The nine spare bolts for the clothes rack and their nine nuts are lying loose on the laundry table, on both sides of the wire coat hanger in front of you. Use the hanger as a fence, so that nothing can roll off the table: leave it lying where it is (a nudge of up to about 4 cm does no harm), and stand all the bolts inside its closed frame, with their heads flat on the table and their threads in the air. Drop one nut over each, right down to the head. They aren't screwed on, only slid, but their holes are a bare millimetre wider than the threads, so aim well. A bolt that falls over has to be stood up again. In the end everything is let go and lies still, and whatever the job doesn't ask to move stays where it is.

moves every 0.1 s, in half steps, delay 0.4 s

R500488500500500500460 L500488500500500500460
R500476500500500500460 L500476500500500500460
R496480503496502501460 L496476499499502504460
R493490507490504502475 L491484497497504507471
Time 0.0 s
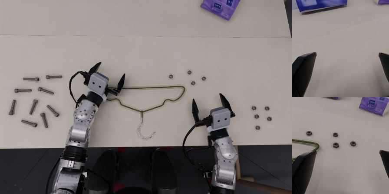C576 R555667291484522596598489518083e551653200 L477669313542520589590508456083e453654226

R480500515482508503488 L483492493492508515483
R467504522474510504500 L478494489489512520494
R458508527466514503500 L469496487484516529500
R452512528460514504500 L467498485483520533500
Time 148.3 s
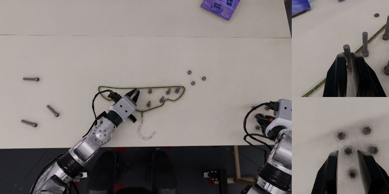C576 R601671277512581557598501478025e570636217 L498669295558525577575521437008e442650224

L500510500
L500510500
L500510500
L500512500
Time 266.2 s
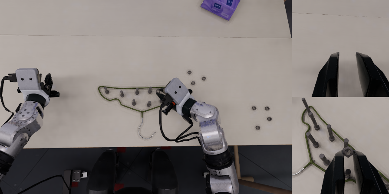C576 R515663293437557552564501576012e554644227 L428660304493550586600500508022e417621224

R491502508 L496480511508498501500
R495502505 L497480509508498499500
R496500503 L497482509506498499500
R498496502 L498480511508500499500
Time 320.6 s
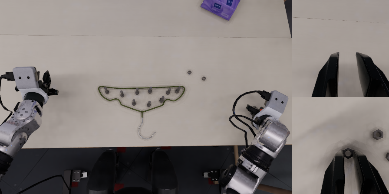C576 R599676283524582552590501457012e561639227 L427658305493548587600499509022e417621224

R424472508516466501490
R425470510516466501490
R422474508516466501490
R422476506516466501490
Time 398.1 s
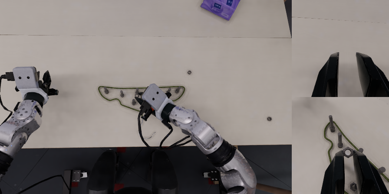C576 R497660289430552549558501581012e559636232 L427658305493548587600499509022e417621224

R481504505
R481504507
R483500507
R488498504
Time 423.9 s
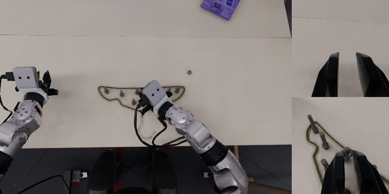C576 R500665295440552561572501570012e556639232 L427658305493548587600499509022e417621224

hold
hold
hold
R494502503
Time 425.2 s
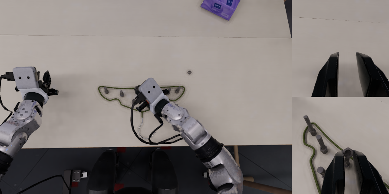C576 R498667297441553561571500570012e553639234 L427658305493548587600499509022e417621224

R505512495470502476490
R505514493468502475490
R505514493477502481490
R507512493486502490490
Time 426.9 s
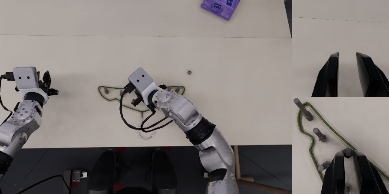C576 R498669297457578544572500570013e546630245 L427658305493548587600499509022e417621224

hold
hold
R500476500
R500452500
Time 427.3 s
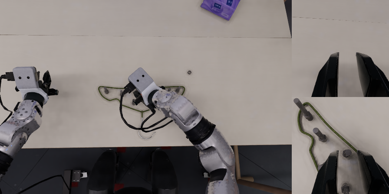C576 R498669297457578544572500570024e546630245 L427658305493548587600499509022e417621224

R507450503
R515464504500504502500
R530482509502508502500
R539486516503508504500
R554492522505512503500
R561496525505512505500
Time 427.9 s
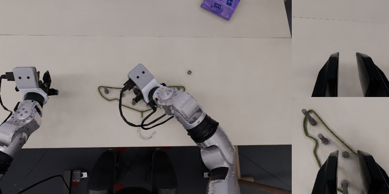C576 R498662297457578545572500570024e546627246 L427658305493548587600499509022e417621224

R565502528505514505500
R568506532507514505500
R568512532507516503500
R570514531507516503500
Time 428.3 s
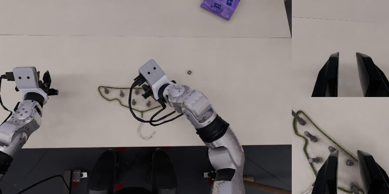C576 R506660300459577548575500566024e550626245 L427658305493548587600499509022e417621224

R570514531507516503500
R574514531506516501500
R574514531506514501500
R574512531506514501500
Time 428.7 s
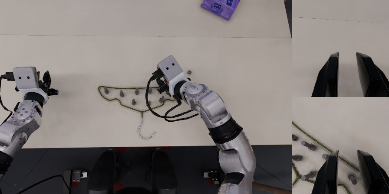C576 R517661305460574554581500559024e556626242 L427658305493548587600499509022e417621224

R573516529506514501500
R567518526504514501500
R554518520504512499500
R545520515502510500500
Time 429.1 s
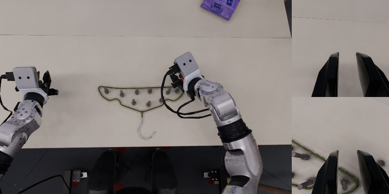C576 R529663310463572559585501552024e559625241 L427658305493548587600499509022e417621224

R532518511504506499500
R530520509
R526516508502504498500
R519516503
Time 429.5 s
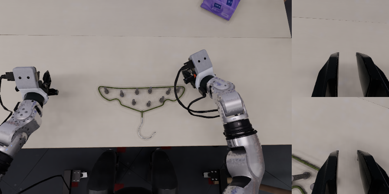C576 R538665314467570564589501545024e559625240 L427658305493548587600499509022e417621224

R515510504
R513510504
R513514506502502498500
R513514506
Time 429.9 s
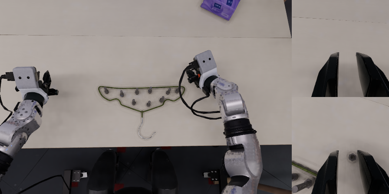C576 R543668315468569565591502542024e558626241 L427658305493548587600499509022e417621224

R511510504
R509504503
R506500501
hold
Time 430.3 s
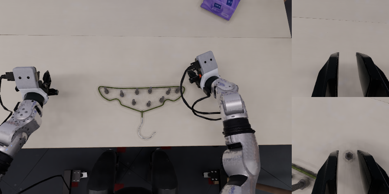C576 R544670316469569566591502541024e558626241 L427658305493548587600499509022e417621224

hold
hold
hold
hold
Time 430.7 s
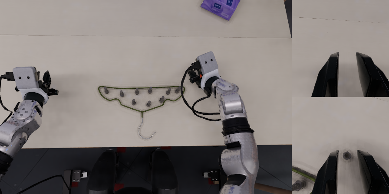C576 R545671316469569566591502541024e557626241 L427658305493548587600499509022e417621224

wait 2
R500508500
R498518500502504500500
R498526500
R498530498498506500500
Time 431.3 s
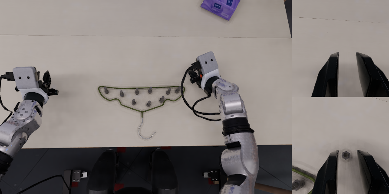C576 R545671316470569566591501541024e557626241 L427658305493548587600499509022e417621224

R502522498
R503522495
R502520498
R500522498
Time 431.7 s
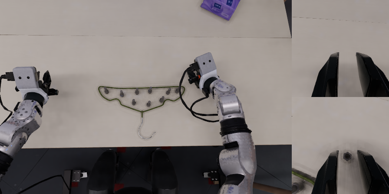C576 R544673316470568567591500541024e556627242 L427658305493548587600499509022e417621224

R501520496
R502518498
R500518498
R499518496
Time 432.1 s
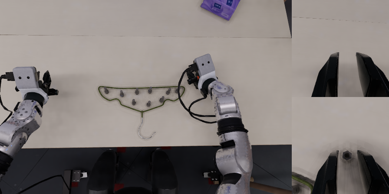C576 R545676317472568567592500539024e554628242 L427658305493548587600499509022e417621224

R500510498
R500504498
R498504498
R498504498
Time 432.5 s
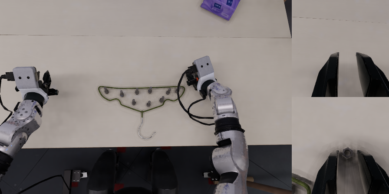C576 R545679316472569567592500538024e553629243 L427658305493548587600499509022e417621224

R498504498
R498504498
R498504498
R498504498
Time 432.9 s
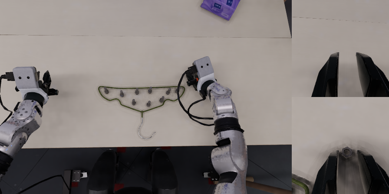C576 R545679316472568567592500538024e552629243 L427658305493548587600499509022e417621224

R498504498
R495504497
R495504497
R495504497
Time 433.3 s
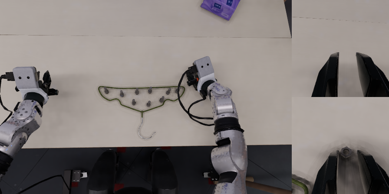C576 R545679316472568567592500538024e552629243 L427658305493548587600499509022e417621224

R501508496
R501510494
R501508496
R499506496
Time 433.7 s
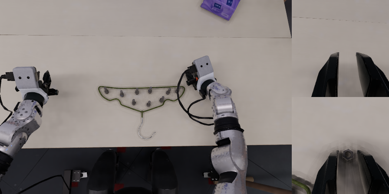C576 R544678317471568568592500539024e552628243 L427658305493548587600499509022e417621224

R499506496
R497506496
R499506496
R499506496
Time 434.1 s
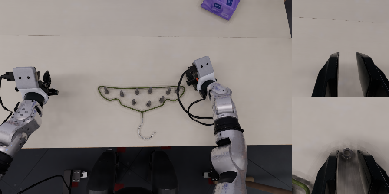C576 R545679317472568567592500539024e552629243 L427658305493548587600499509022e417621224

R499506496
R499506496
R499506496
R499506496
R499506496
R501506496
R501506496498500500476
R501506496500500500476
R501508496500502500488
R499506496498500500489
R499506496498500500489
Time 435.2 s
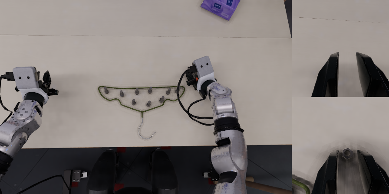C576 R545679317472568567592500539019e552629243 L427658305493548587600499509022e417621224

R501488496
R499466496
R494458489500502502490
R485460482501500506490
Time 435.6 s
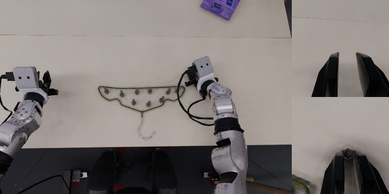C576 R545679317472568568592500539013e553629243 L427658305493548587600499509022e417621224

R475460474506500509490
R472456466510500511490
R465454457514500512490
R460448454518498513490
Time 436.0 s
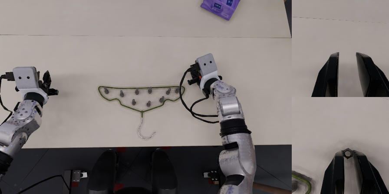C576 R546673316473568568592498539013e557628240 L427658305493548587600499509022e417621224

R458442450523498515490
R461438449522498513490
R461448449522500513490
R465462449522500513490
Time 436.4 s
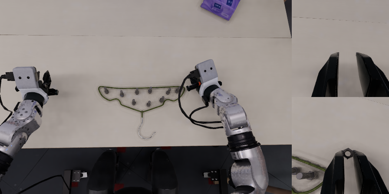C576 R542667310471563572592499539013e564630232 L427658305493548587600499509022e417621224

R467484449523500515490
R473492456522500513490
R481494473517502507490
R484496478515502506490
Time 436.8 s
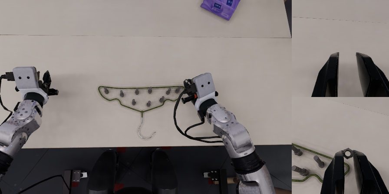C576 R536660300467552578592499540013e569634222 L427658305493548587600499509022e417621224

R486506476513500506490
R488510476509500505490
R491508481509500503490
R491510483505500503490
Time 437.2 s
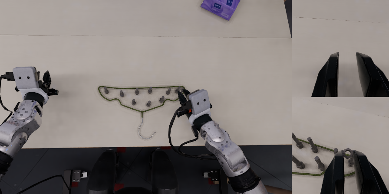C576 R531659293464541583592500540013e569638214 L427658305493548587600499509022e417621224

R496512486
R495512495
R494514503
R495520507
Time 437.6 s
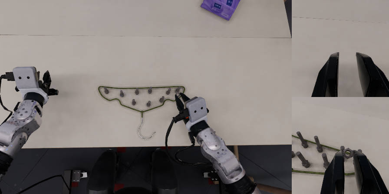C576 R530660290463536586592499540013e569640210 L427658305493548587600499509022e417621224

R499516504
R502512500
R501508496
R501506496
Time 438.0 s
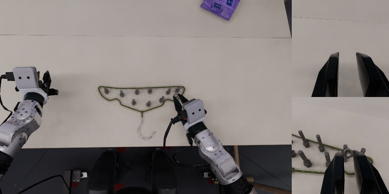C576 R528661290462534586592500540013e568641209 L427658305493548587600499509022e417621224

R501504496
R501504496
R501504496
R501504496
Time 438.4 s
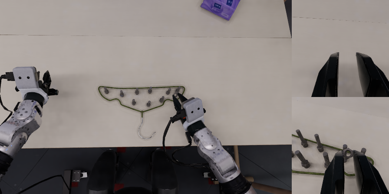C576 R528662291462535586592500540013e567641210 L427658305493548587600499509022e417621224

R501504496
R501504496
R502504498
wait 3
R496504511
R491506518
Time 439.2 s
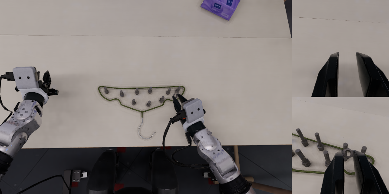C576 R528663290463535586592500540013e567642210 L427658305493548587600499509022e417621224

R487508520
R488510516
R493510509
R495510509
R496510511
R494508511
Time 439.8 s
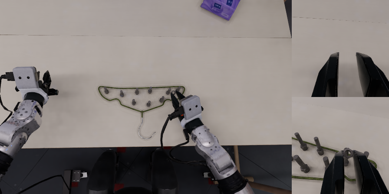C576 R527663293463534586592501539013e565643212 L427658305493548587600499509022e417621224

R493508509
R493508507
R495504505
R496502503
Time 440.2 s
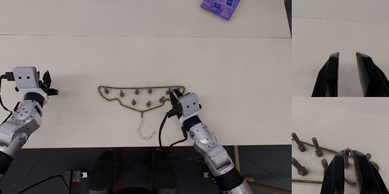C576 R526664295463535586592501539013e564643214 L427658305493548587600499509022e417621224

R496498503
R496498503
R496498501
hold
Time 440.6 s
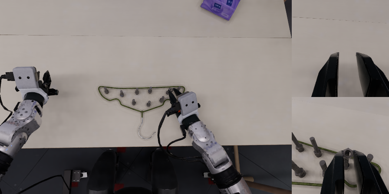C576 R526666296463535586592501539013e563644214 L427658305493548587600499509022e417621224

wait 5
R497502505
R495506509
R498510511
R499510508
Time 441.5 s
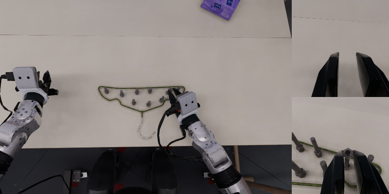C576 R525666296463535586592501540013e563644215 L427658305493548587600499509022e417621224

R501508504495502497490
R500508502491500495490
R502510498483500493490
R501510494476500492490
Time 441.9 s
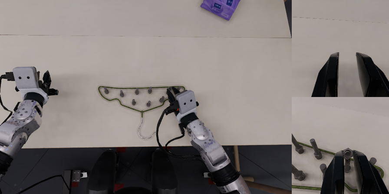C576 R525666297463535586592500540013e562644216 L427658305493548587600499509022e417621224

R503512491470502489490
R503512491466502487490
R503514493463502486490
R503514493461500486490
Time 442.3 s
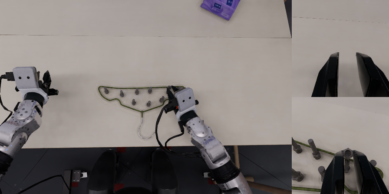C576 R524667298464540584592499540013e562643218 L427658305493548587600499509022e417621224

R503512495472502492490
R505512493483502497490
R505508495494502501490
hold
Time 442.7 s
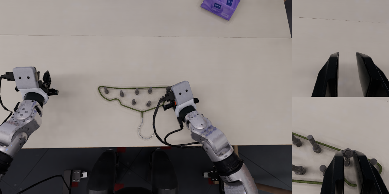C576 R524667298468557576591498540013e562640224 L427658305493548587600499509022e417621224

hold
hold
hold
hold
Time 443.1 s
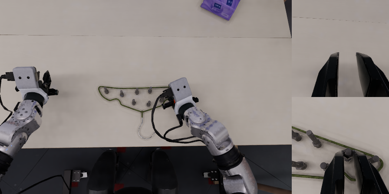C576 R524669297470565570591499540013e561638228 L427658305493548587600499509022e417621224

hold
hold
hold
hold
R500500500498500500514
